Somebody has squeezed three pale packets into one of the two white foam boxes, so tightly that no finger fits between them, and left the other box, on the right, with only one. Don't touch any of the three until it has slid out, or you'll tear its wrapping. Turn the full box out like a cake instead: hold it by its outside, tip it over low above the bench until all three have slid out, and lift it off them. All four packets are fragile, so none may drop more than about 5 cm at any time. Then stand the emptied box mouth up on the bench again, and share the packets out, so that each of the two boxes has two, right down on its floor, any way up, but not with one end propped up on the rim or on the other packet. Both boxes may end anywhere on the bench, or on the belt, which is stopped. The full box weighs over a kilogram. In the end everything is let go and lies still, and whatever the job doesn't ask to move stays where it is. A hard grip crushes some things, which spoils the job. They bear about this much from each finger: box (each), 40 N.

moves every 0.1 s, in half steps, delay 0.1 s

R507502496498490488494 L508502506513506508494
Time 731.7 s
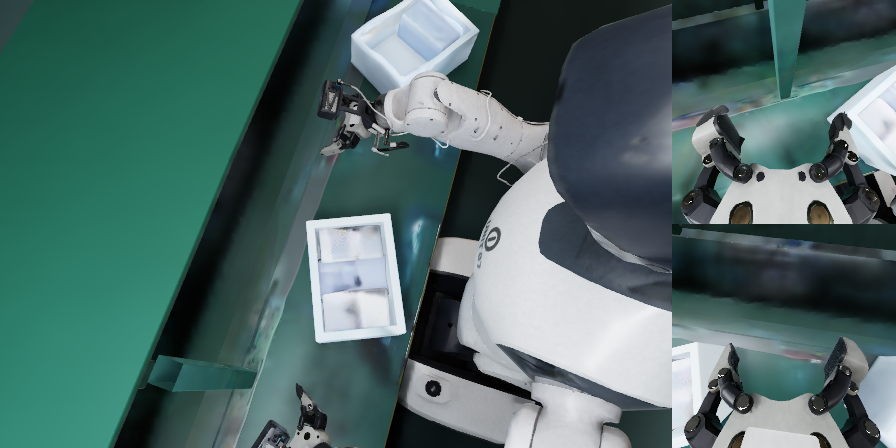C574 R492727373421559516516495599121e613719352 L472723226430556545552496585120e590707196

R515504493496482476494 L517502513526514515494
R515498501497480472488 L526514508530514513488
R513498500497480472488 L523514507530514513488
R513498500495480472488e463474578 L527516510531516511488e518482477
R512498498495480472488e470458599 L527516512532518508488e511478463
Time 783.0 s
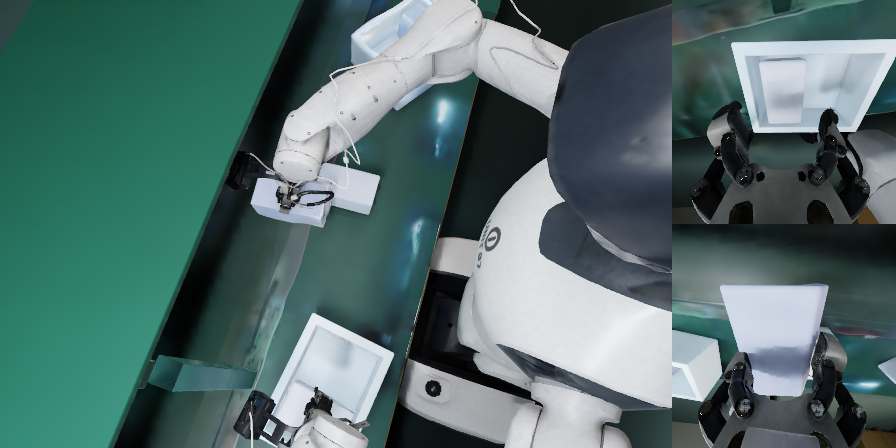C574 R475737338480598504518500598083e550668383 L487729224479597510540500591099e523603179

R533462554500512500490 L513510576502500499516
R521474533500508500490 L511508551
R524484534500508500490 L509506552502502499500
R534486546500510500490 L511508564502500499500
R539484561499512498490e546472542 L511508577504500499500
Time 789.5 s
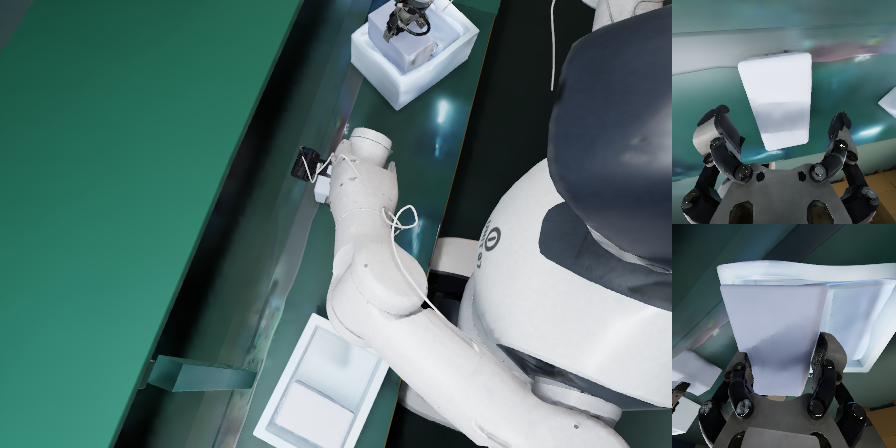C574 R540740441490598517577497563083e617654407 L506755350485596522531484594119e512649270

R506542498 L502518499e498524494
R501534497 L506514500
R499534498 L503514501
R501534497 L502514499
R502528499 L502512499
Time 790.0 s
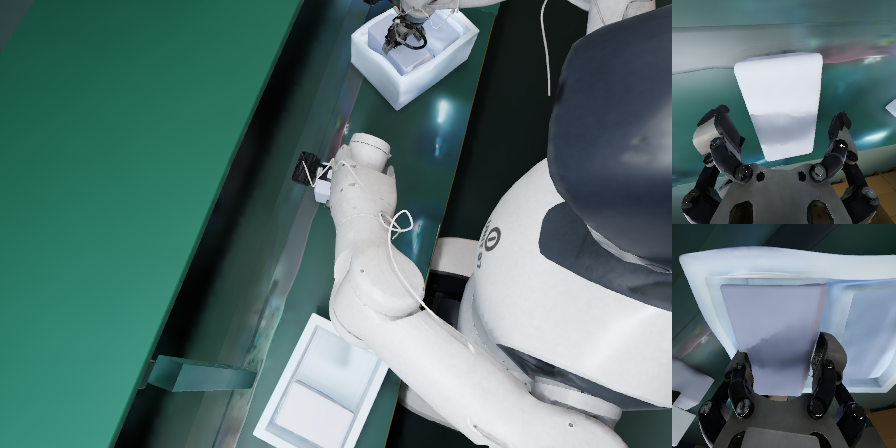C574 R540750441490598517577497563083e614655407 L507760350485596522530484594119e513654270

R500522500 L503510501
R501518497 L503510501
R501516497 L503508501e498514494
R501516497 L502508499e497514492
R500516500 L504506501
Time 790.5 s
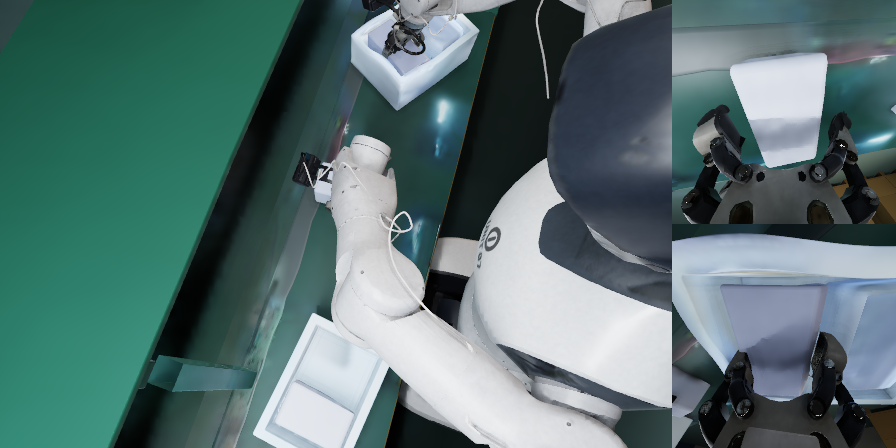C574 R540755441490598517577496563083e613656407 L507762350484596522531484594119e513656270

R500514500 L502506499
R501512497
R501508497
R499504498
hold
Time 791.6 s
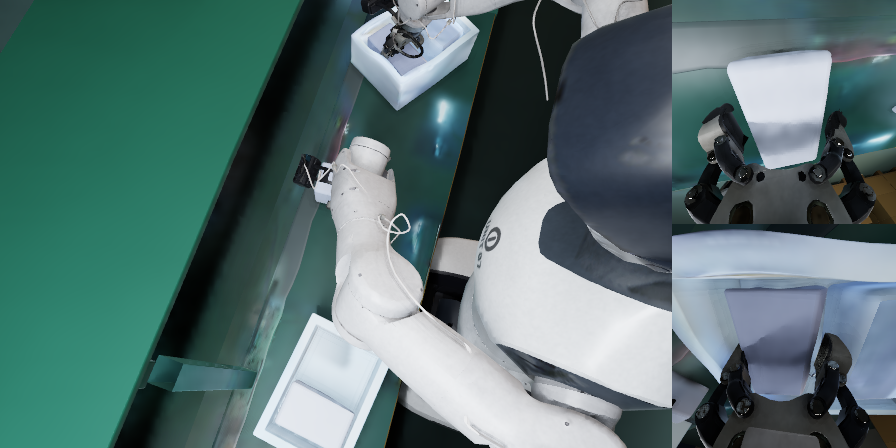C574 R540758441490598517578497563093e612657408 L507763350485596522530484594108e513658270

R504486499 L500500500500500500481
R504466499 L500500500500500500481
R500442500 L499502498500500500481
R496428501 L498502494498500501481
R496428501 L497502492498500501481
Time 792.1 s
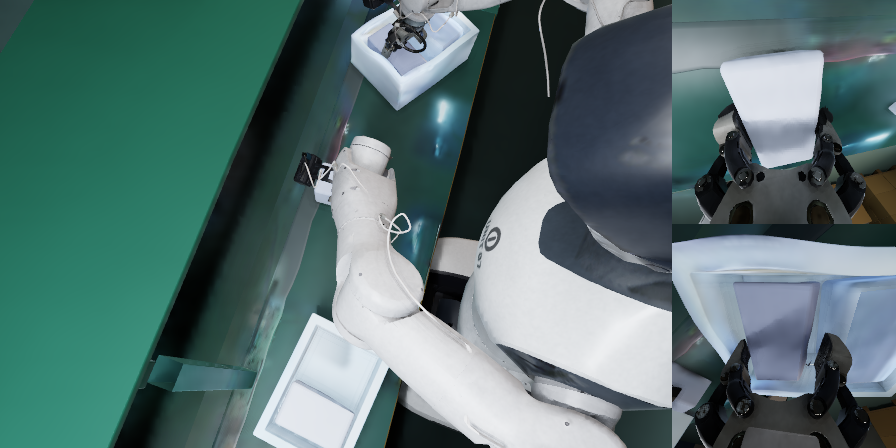C574 R541750441491598517577496563093e614655407 L507762351485596523531482593084e513657270

R496428501 L496492493496500501490
R498426501 L495482491496500501490
R496422501 L497474492496502501490
R496450501 L499478503
R496480501 L497458497496502501490
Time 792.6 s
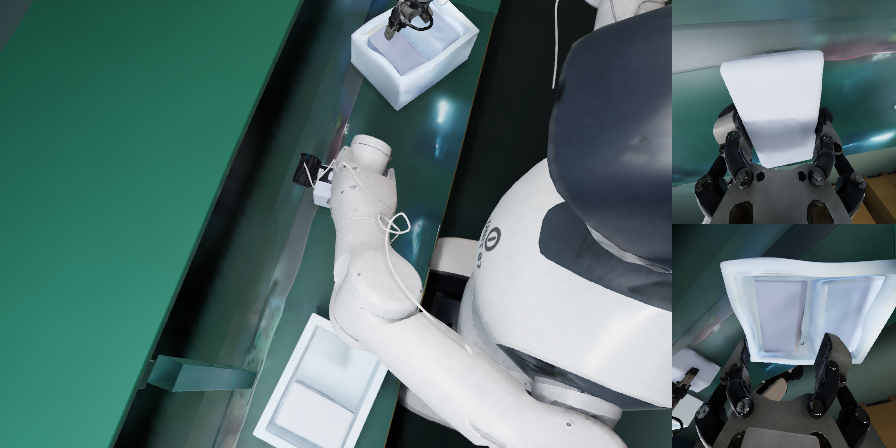C574 R540733441491598517577496564093e619653407 L507760348484597520532486594084e512655269

L495438485494504502490
L491424486495506504490e480446484
L494450494
L498460494498504501490
L498462488496504501490
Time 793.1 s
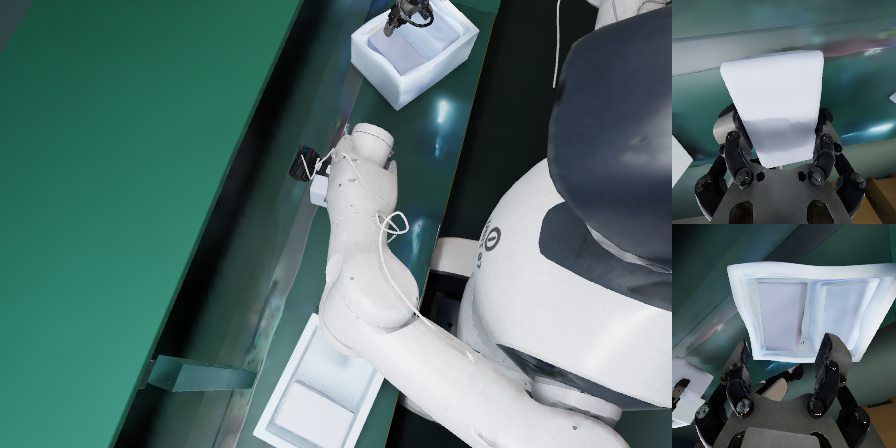C574 R540732441490598517577497563093e619653406 L506749345484597516535491593083e509646267

L490458489
L493464492498502501490
L497472492e505460503
L497476497498502501490e509460508
L492480496499504504490
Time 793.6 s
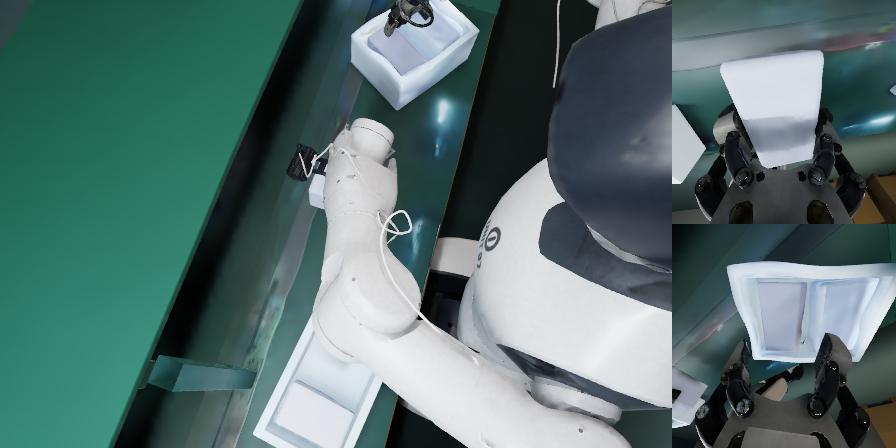C574 R540731441490598517577497563093e619653406 L505742341484598513536493593083e508639265

L495484497
L499486496500502500490
L498484501e508474506
L498482501499502503490e511472509
L496486499
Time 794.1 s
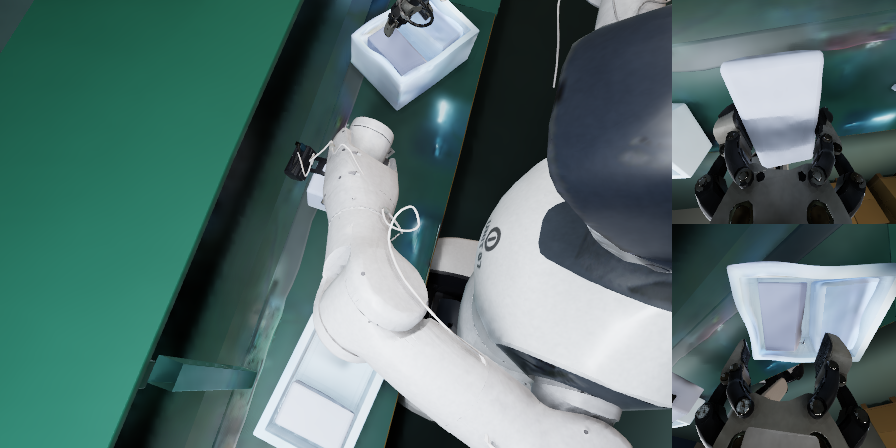C574 R540731441490598517577497563093e619653406 L504739340484598512538495593083e509634266

L498492501
L501494502
L501494502
L501496502
L501496502
L499496503
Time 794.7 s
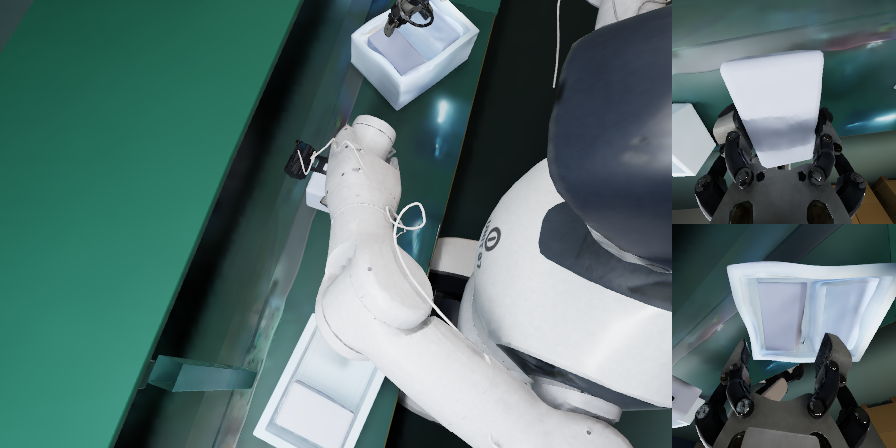C574 R540731441490598517577497563093e619653406 L504738339482598512538496592083e510632266

hold
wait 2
L501474466
L498450431
L492452420502502499490
L495466428
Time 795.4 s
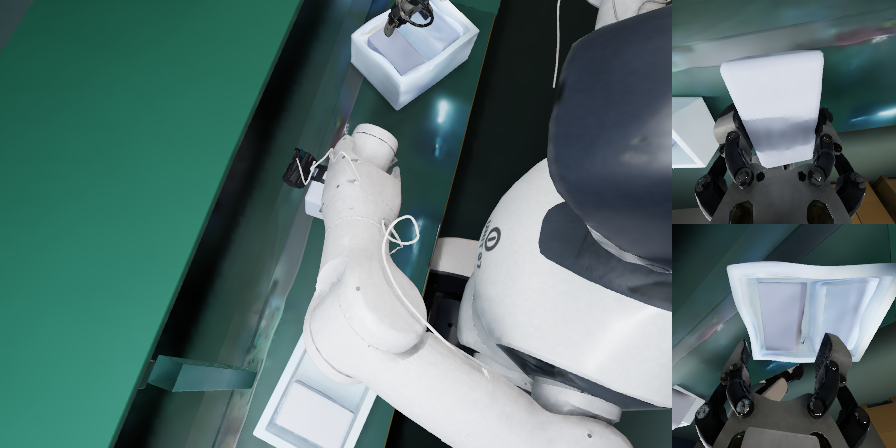C574 R540731441490598517577497563093e619653406 L504732331482598512539496592083e507626259

L501478432e500440456
L501484432e506440462
L490490425
L490496425500502500490
L496500425
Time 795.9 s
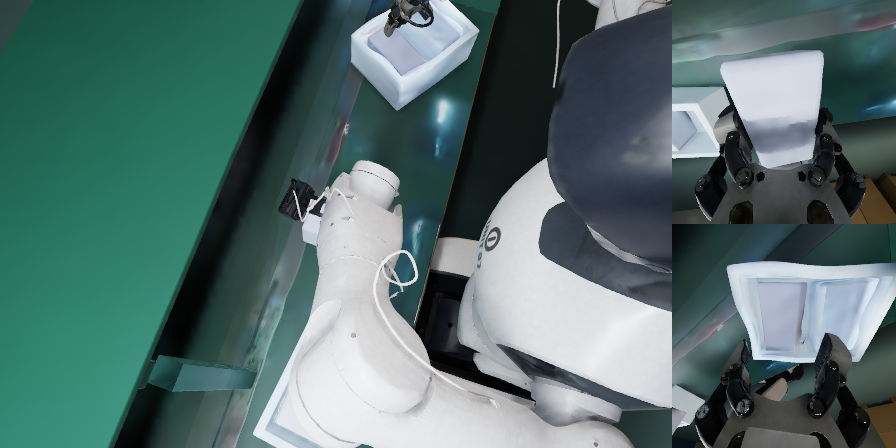C574 R540731441490598517577497563093e619653406 L503728314483598513540494592083e505614246

L496500423e501468453
L497500427e505468458
L494500426
L494500424501502502490
L496502425
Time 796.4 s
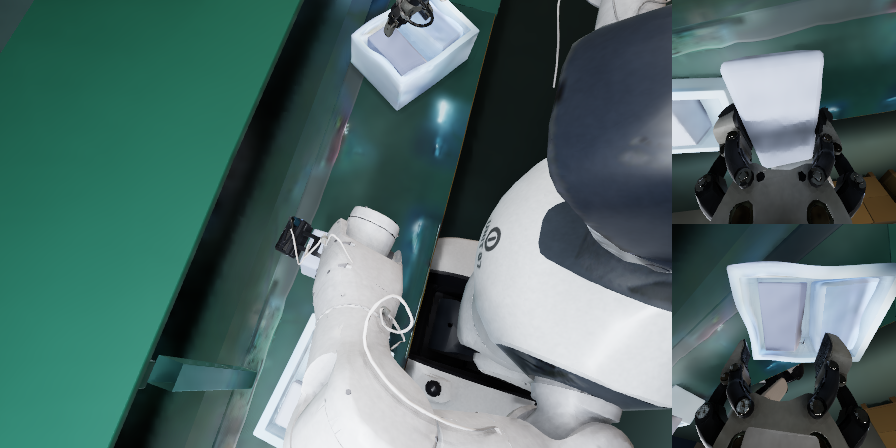C574 R540731441490598517577497563093e619653406 L503728296483598514541494591083e504608233

L497502427
L496502425
L496500425
L499500427502500499490e506496429
L498500425e508498423
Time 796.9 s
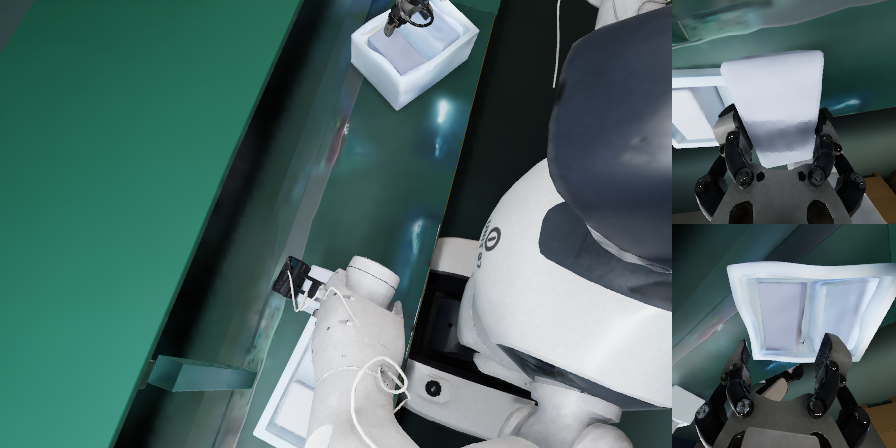C574 R540731441490598517577497563093e619653406 L502728278483597515542494590083e505604219

L499502427
L499502427499500498490
L499502427
L500502430
L500500456e515502455
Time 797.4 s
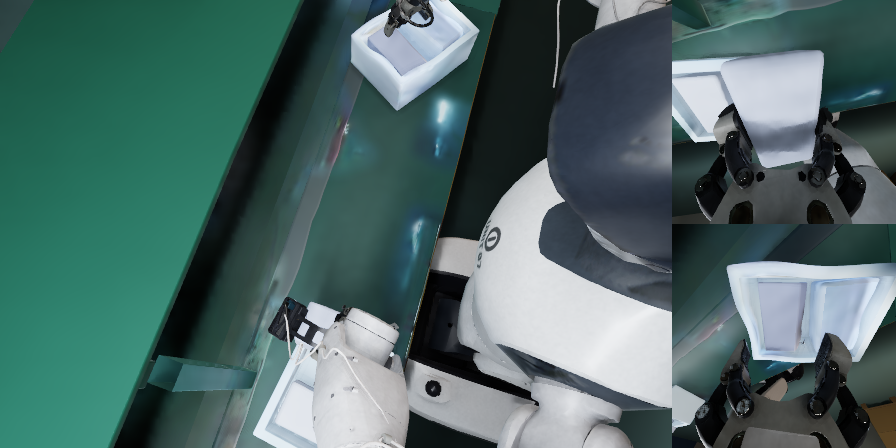C574 R540732441490598517577497563093e619653406 L501728260483597515543493590083e509602204

L499500465500500500490e514504460
L499500466
L503502465
L501502472
L501502477
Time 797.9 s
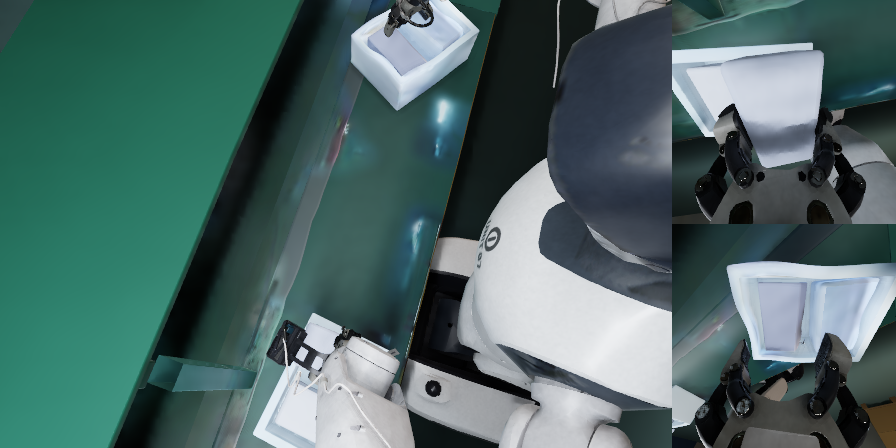C574 R540732441490598517577497563093e619653406 L500728252483597515544494590083e513602195

L500500481
L501500485501500497490
L502502487
L499502485
L499502485
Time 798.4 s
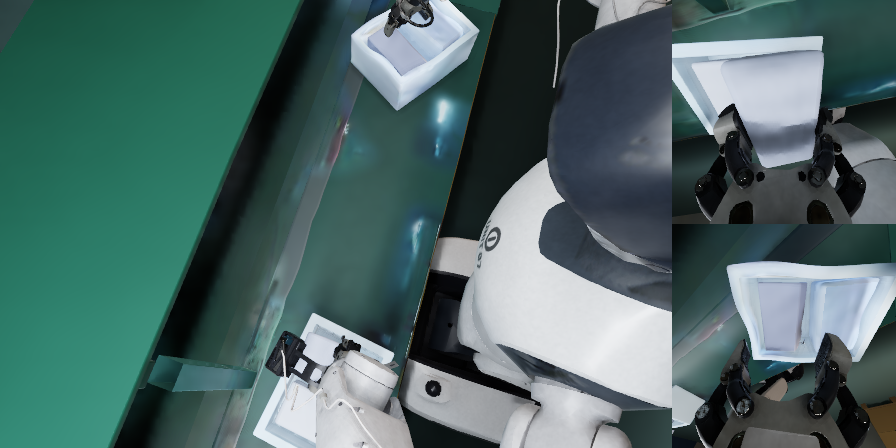C574 R540732441490598517577497563093e619653406 L500728248484597516544493590083e515601192

L502500487
L504500492
hold
hold
hold
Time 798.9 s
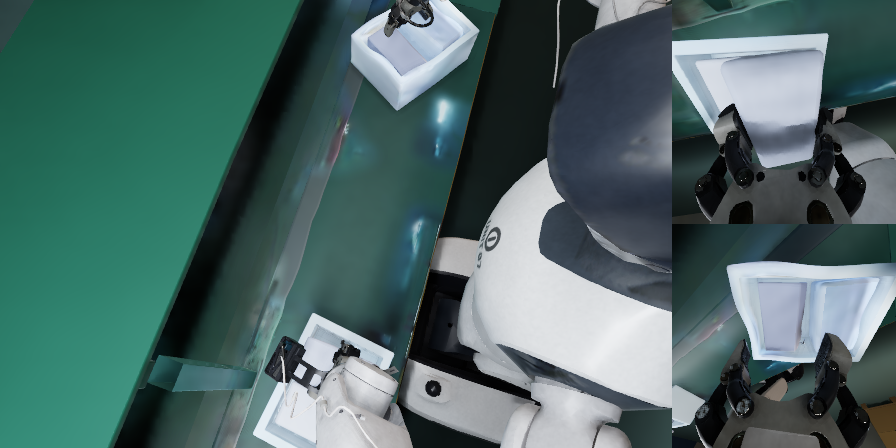C574 R540732441490598517577497563093e619653406 L500728246484597516543493590083e515602191

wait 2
L502532499
L503562501
L506562500
L504562499
L500566500
L503560497
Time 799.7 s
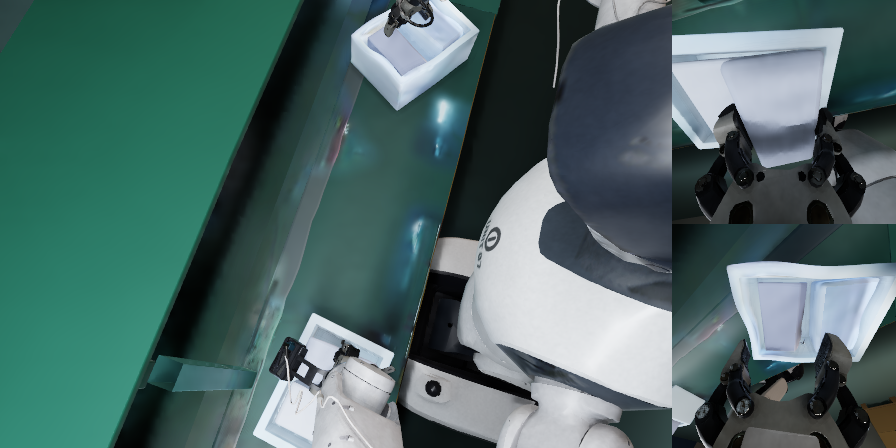C574 R540732441490598517577497563093e619653406 L500740246483597516543492590083e507610195

L504550499e474548504
L501542502e479544501
L501536502
L500528500
L500522500
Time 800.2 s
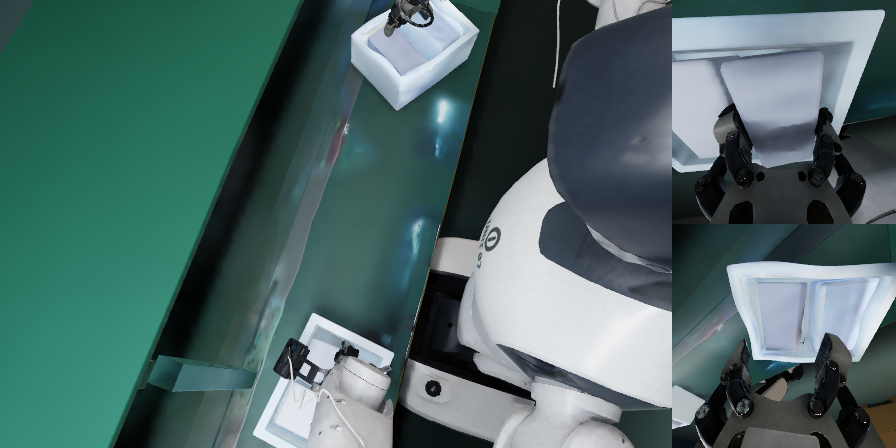C574 R540732441490598517577497563093e619653406 L501751246484597516543492590083e502620197

L501518502
L501516502
L499514503
L499512503
L499512503
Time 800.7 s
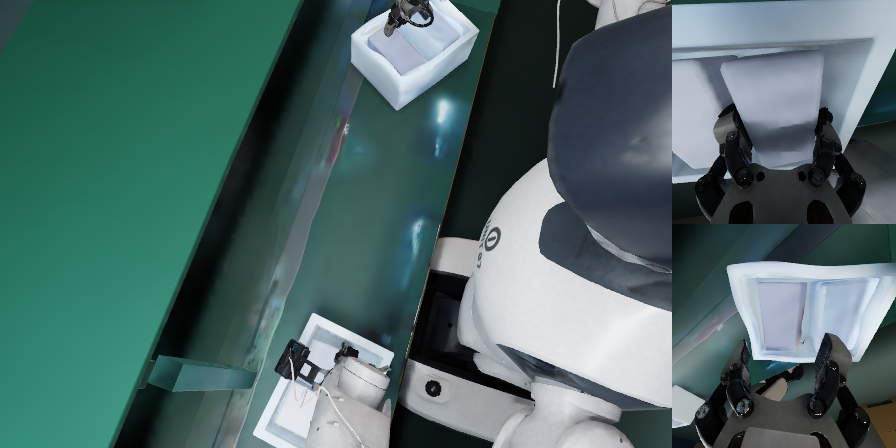C574 R540732441490598517577497563093e619653406 L501755246484597516543493590083e500624198

L501512502
L501510502
L499504503
hold
hold
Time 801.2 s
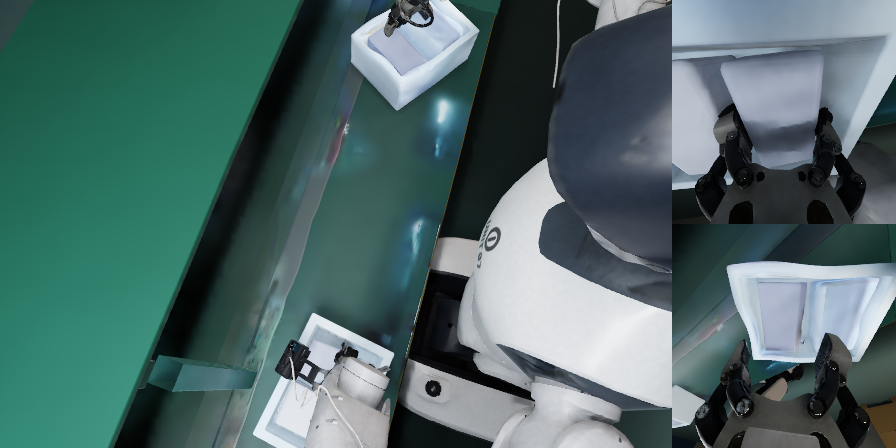C574 R540732441490598517577497563093e619653406 L501757245484597516543493590083e499625199

hold
L501504502501502502514
L501504502500502500508
L502504499500500500505
hold
L502486499
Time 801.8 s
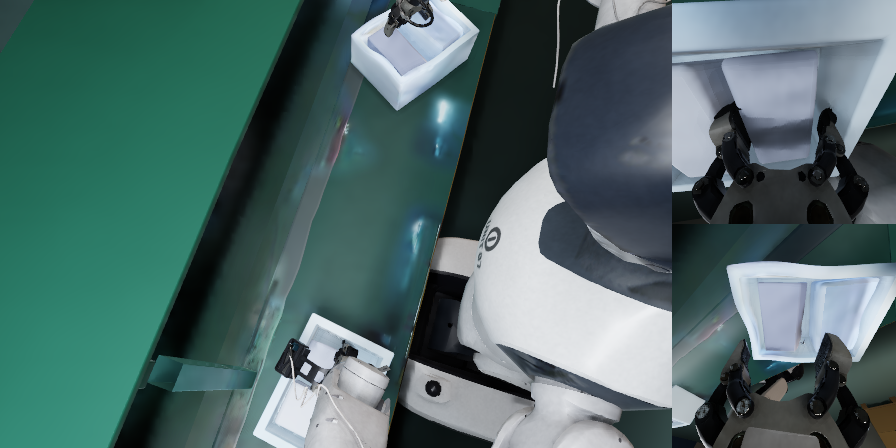C574 R540732441490598517577497563093e619653406 L500757246483597516544493590092e499625199

L502470499
L500434500
L501406497
L497388499
L497382497e577426439
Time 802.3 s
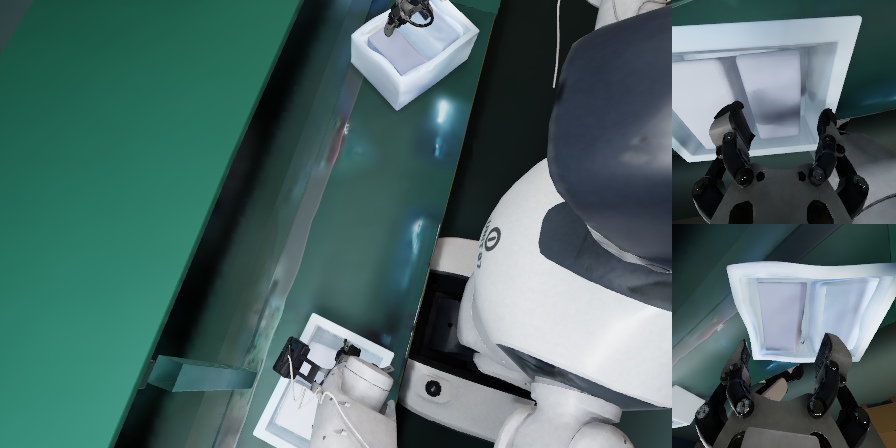C574 R540732441490598517577497563093e619653406 L501743246484597516544492589091e505615194

L496426499e551460456
L493472504
hold
L501500497
L503502497
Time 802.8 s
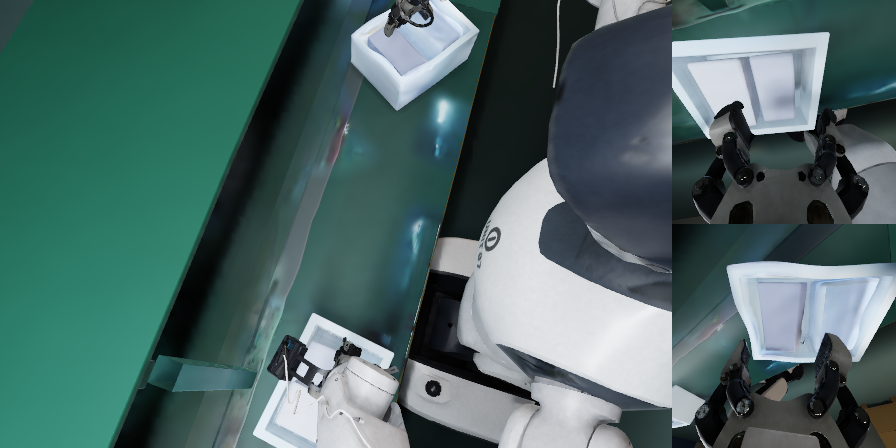C574 R540732441490598517577497563093e619653406 L501731246483597517544492589091e513607188

L503502497
hold
hold
hold
hold
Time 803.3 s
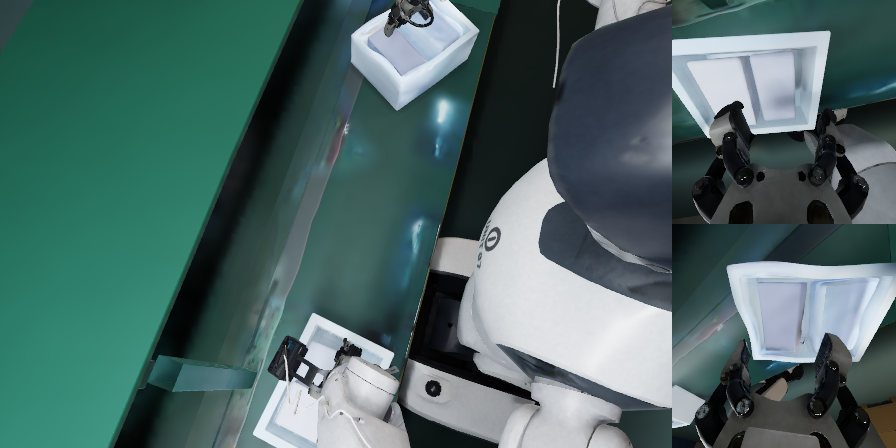C574 R540732441490598517577497563093e619653406 L501731246483597516544493589091e513607188

hold
hold
hold
hold
hold
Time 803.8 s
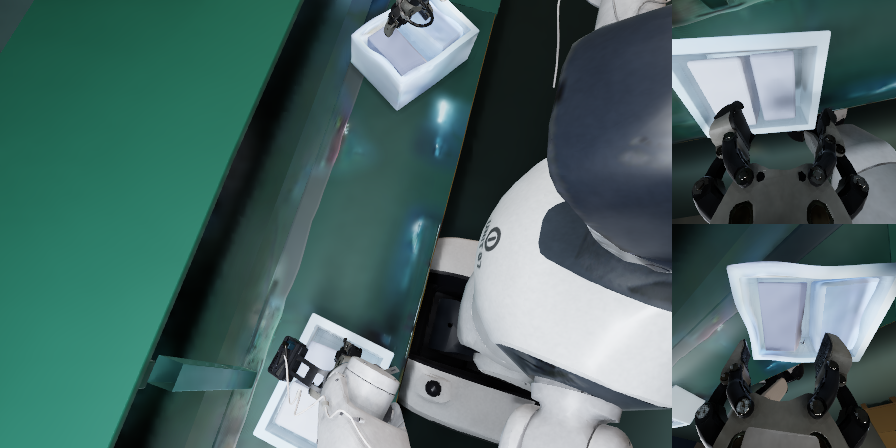C574 R540732441490598517577497563093e619653406 L501731246483597516544493590091e513607188

done
